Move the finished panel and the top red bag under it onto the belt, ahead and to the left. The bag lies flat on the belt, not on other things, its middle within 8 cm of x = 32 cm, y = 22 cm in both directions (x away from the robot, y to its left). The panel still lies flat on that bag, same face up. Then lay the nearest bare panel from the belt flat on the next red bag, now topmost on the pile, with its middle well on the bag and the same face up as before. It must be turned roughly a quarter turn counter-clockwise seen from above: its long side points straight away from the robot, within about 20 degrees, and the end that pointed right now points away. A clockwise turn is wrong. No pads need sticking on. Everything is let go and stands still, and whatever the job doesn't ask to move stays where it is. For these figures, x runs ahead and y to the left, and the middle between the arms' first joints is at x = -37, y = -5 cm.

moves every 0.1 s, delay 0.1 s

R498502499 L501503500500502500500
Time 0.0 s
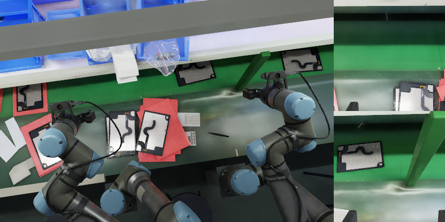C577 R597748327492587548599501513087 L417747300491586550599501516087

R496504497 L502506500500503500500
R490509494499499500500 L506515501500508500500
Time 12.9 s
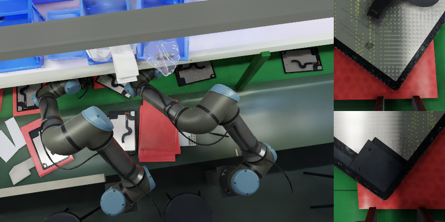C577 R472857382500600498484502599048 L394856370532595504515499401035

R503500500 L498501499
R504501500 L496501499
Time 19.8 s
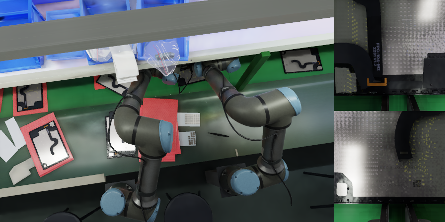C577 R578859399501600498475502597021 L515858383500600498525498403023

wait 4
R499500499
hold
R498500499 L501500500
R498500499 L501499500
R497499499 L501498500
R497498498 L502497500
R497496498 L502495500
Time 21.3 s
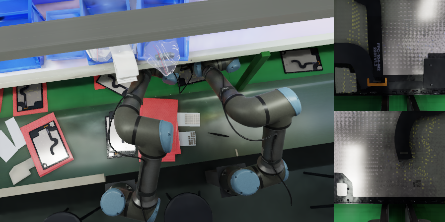C577 R578858398502600498475503597021 L515858383500600497525497403023

R497492501 L503490502
R497493501 L503491502
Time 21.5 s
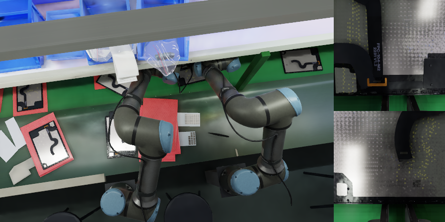C577 R578857398502600498475503597021 L515857383500600497525497403023

R497494501 L503493502
R497495501 L503494502
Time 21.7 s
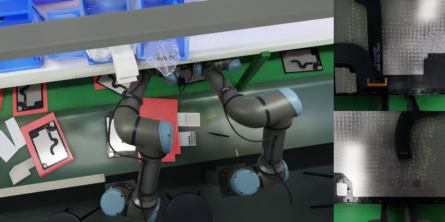C577 R578857398502600498475503597021 L515856383499600497525497403023

R497496501 L503495502
R497496500 L503495502
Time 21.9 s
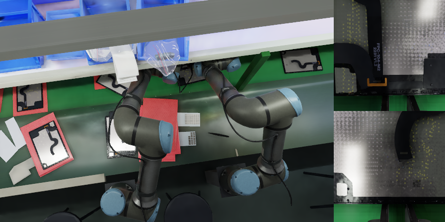C577 R578856398502600498475503597021 L515856383500600497525497403023

R497496500 L503495502
R497496501 L503495502
R497497501 L503495502
R497497501 L503495501
R497497500 L503495501
R497497500 L503495501
R497497500 L503496502
R497497500 L503496502
R497497500 L503496502
R497497500 L503496501
R495496500 L502495501
R494495500 L501494501501500498500
R490492499500500502500 L497491500502500497500
R487490499 L494489500502500495500
R482489499501499503500 L489489500503500494500
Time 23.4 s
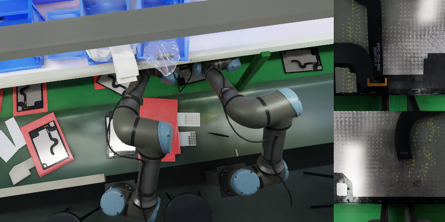C577 R577856398501600498475503597021 L514855382501600498525497403023

R479490499501499503500 L486490499503500493500
R474493500501497504500 L482493496504498492500
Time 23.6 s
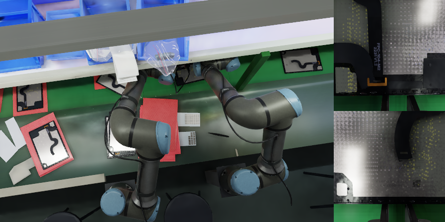C577 R574854398500600498475502597021 L511854382505600499525498403023

R471495501500496504500 L480494493504496492500
R467495502500492505500 L479495487504492492500
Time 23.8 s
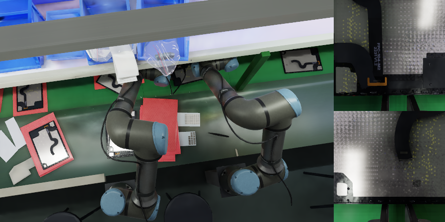C577 R570853398498600498473501596021 L507853381509600501526498404023

R466497500499490505500 L479494483503491493500
R464495497499487505500 L480492474503488495500
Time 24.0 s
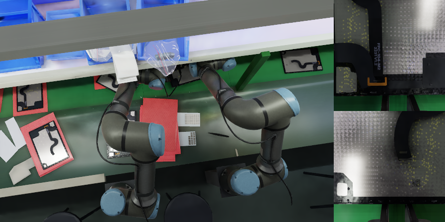C577 R565853398495600498469501595021 L503853378514599503531499405023

R463493494499486504500 L481489468503486496500
R462490489498483504500 L485486458502483498500
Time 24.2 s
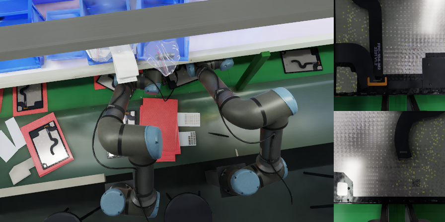C577 R559852398493600497461500592021 L499852373516599506538499408023

R461487486498481504500 L487485453501481498500
R459486481499478503500 L491485444501479499500
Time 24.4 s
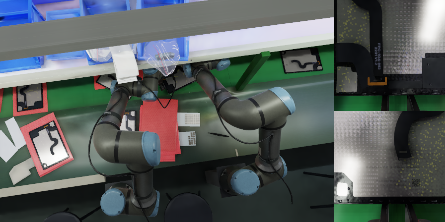C577 R553851396492600495452501588021 L496851365516598508548499413023

R457487477499477503500 L492486440502477499500
R457490468499476502500 L496488434502477500500
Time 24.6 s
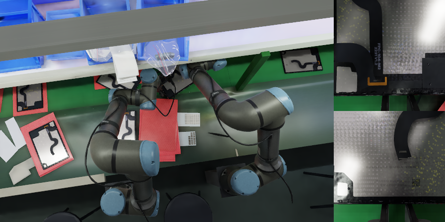C577 R546849392491599493440500580021 L494849354515598510560499420023

R457492463499476502500 L498490431501477500500
R457494457499476501500 L500493428501477500500
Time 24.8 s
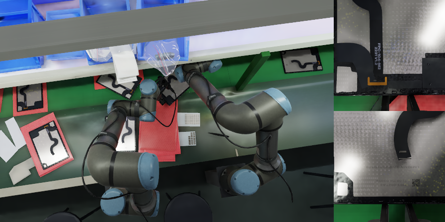C577 R539848387491599491429500570021 L493847341513598513571500430023

R456496456499476501500 L501494430501477500500
R455497453499476501500 L503496431502477500500
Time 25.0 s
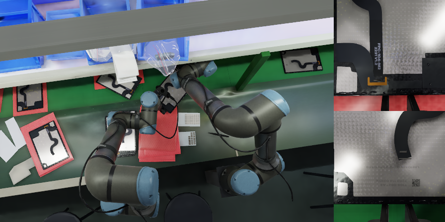C577 R531847379493599489419500558021 L493847327511598514581500441023

R454497451500476501500 L503496432502477500500
R453497450500477500500 L503496436502477499500
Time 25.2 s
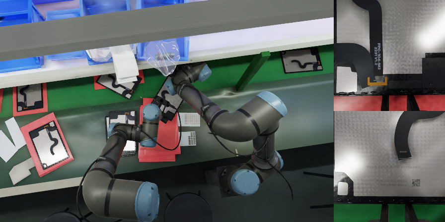C577 R523847371494599488411500545021 L493847314508598516589500454023

R454497450500478500500 L502496439501478499500
R456498454500480500500 L501496448501480500500
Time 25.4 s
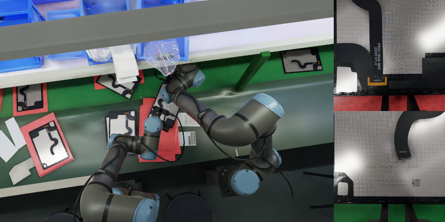C577 R515847362496599487405500532021 L494847301506598517595500468023

R459498456500481501500 L501496453501481500500
R464498462500484500500 L500497462502484500500
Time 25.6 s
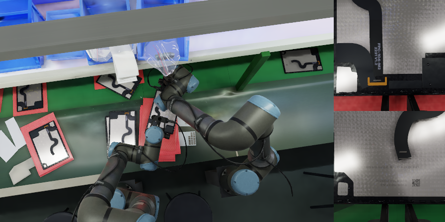C577 R507847354498599487402500520021 L494847291503598517598500480023

R469498465499486500500 L500497467502486499500
R476499472499489500500 L500499477502490500500
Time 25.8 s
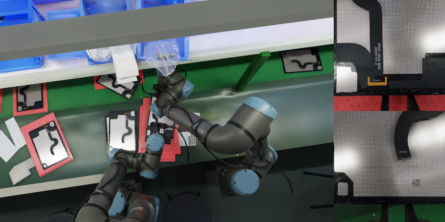C577 R501847347499599487401500510021 L494846283502598518600500490023

R480501476499491501500 L500500481501491500500
R486503483500494501500 L500502489501494500500
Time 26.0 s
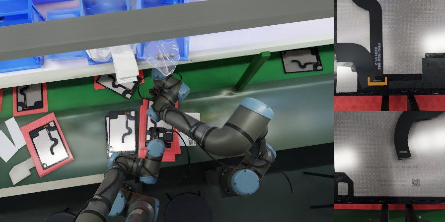C577 R497847343500599487400500503021 L494847278501598518600500496023

R491505488500496500500 L500503494501496500500
R496505493 L500504500
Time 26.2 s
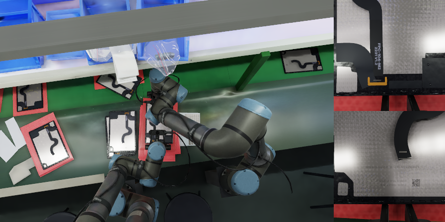C577 R494848340500599487400500500021 L494848276500598518600500500023

R498506495 L500504502
R499505497 L500502503
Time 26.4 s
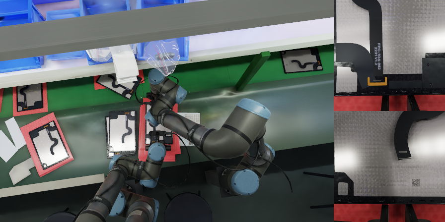C577 R494849340500599487400500499021 L494849275500598518600500501023

R500504497 L500500504
R500502498 L500499503
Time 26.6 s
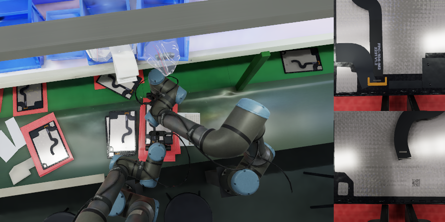C577 R494850339500599487400500499021 L494850275500598518600500501023

R500501498 L500498503
R500500501 L500498500
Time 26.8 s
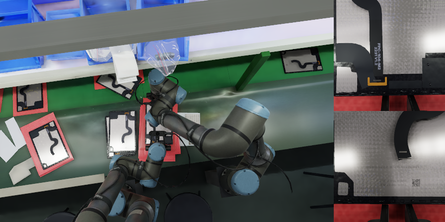C577 R494850339500599487400500499021 L494850275500598518600500501023

R500500503 L500497498
R499500505 L500498497
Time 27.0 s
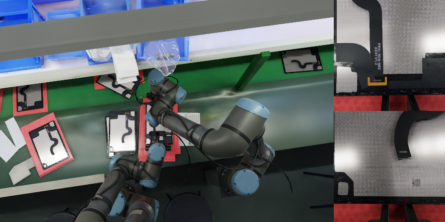C577 R494850340500599487400500499021 L494850275500598518600500501023

R499499505 L500499496
R499499503 L500500497
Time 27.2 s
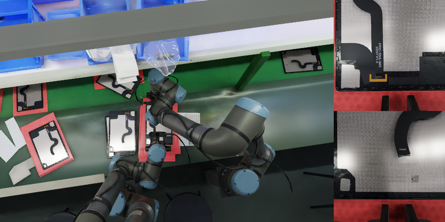C577 R494850340500599487400500499021 L494849274500598519600500501023

hold
hold
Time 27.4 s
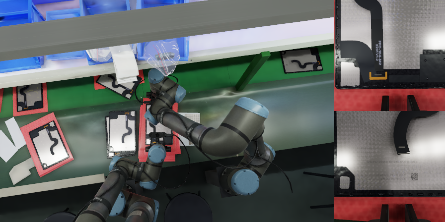C577 R494850341500599487400500499021 L494849274500598519600500501023

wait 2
R500496501 L500496500
R500494500 L500494500
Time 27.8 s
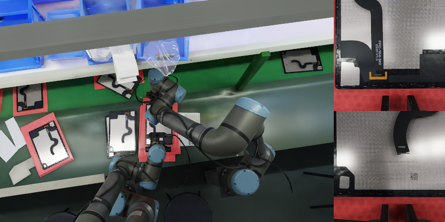C577 R494850341500599487400500499021 L494849274500598519600500501023

R500486501 L500486499
R500479501 L500481498
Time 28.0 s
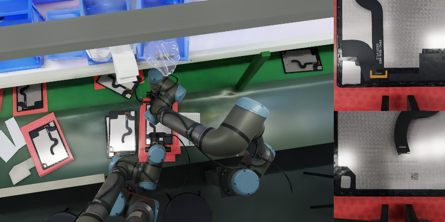C577 R494849341501599486400501499021 L494848273500598519600500501023

R499474502 L500476493501500500513
R500474503 L500477489500500500513
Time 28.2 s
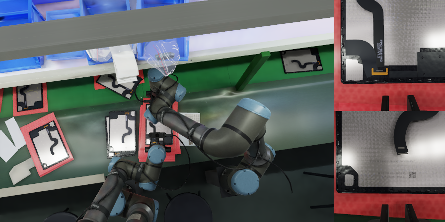C577 R494846341501599486400501499021 L494844273500598519600500501024

R499480505 L500484484500500500530
R500486505 L501490482500500500519
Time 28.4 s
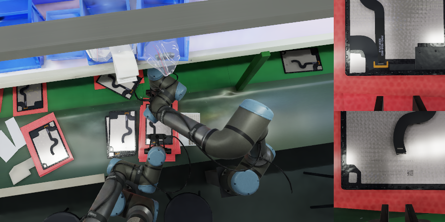C577 R494841342501599486400501499021 L494840270499598519600500501037

R499493504 L501499482501500500535
R500496504 L500503484500500500523
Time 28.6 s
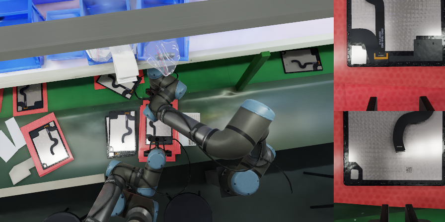C577 R494840342501599486400500499021 L494839267500598519600500501052

R500497503 L500506490500500500533
R500499502 L500506494500500500521
